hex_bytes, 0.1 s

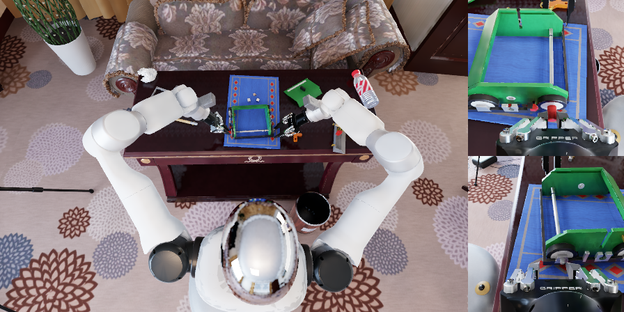R 191 1029 649, -67 74 -1, -2 0 100, 41. L -20 1024 648, 56 83 3, 8 -1 -100, 14. Camera 1054, 0 89 46, 100 -1 0

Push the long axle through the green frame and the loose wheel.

8008008008008008009D4800800800800800800BE6
